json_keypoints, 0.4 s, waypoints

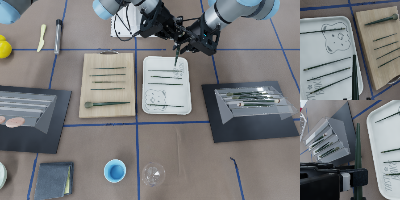R 328 165 216, 19 67 -72, -19 -69 -69, 14. L 375 159 217, -11 -42 -90, -25 -86 44, 32. Camera 847 -13 808, -40 8 -91, 6 100 6
{"right": {"points": [305.1, 84.3, 302.6, 330.8, 176.3, 228.0, 324.2, 152.8, 204.5]}, "left": {"points": [388.6, 210.0, 325.3, 368.5, 136.7, 228.8, 381.5, 181.8, 206.0]}}

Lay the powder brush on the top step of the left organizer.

{"right": {"points": [304.8, 84.4, 302.7, 332.7, 184.0, 235.8, 322.0, 145.3, 196.9]}, "left": {"points": [388.9, 209.4, 323.3, 372.2, 150.1, 219.9, 377.1, 167.4, 211.1]}}
